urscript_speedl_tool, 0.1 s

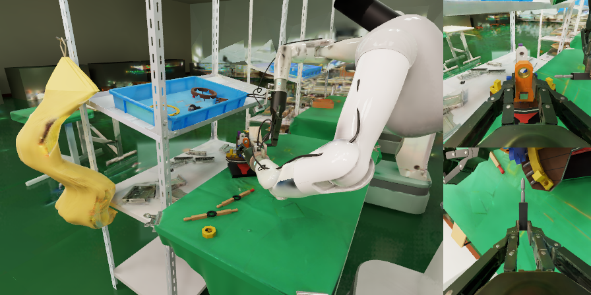R 235 397 1101, -13 86 -49, -6 49 87, 13. L 104 389 1048, -11 10 99, 99 0 11, 26. Camera 551, 0 35 94, 100 0 0

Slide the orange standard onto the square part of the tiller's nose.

speedl(in_tool([0.032, -0.033, 0.046, 0.04, -0.05, -0.05]), a=5) # right
rq_move(255) # right
speedl(in_tool([0.000, 0.000, 0.000, 0.00, 0.00, 0.00]), a=5) # left
rq_move(220) # left
